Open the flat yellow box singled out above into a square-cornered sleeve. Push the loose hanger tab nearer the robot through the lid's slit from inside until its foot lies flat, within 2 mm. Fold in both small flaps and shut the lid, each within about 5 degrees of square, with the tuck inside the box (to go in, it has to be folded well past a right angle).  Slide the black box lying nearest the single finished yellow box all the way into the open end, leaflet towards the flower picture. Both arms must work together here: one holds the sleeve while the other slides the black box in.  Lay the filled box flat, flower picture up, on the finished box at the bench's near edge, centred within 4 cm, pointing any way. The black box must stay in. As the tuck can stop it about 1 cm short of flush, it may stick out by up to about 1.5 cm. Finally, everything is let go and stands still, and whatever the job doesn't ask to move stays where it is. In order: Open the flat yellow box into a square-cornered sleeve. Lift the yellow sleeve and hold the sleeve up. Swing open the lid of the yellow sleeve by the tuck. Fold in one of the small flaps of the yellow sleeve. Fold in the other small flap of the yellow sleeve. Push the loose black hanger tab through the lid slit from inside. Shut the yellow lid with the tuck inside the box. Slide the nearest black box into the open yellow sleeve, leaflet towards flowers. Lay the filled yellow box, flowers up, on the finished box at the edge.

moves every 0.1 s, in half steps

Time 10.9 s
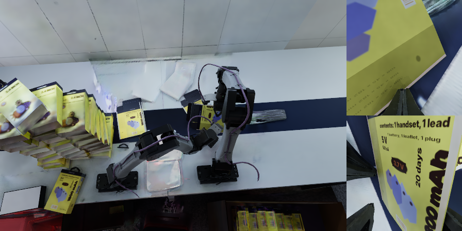C563 R561720367495596473515527595060 L560741347562554557568501426000

R496458472511500498500
R498460473515500497500
R499462475515500497500
R500474490515500497500
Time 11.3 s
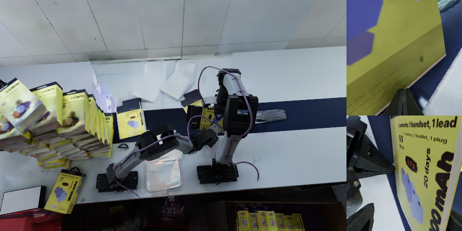C563 R559714360496597476515525596060 L559741348561555557568501426000

R503484507513500499500
R505494517511500498500
R504498519509500498500
R504498519509502498500
R504498519509502498500
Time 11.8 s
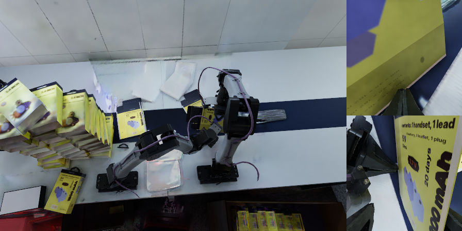C563 R559713359496597477515524596060 L559741348561555557568501426000

R504498519509500498500
R504498519509500498500
R505496517509500498500
R503496515506500499500
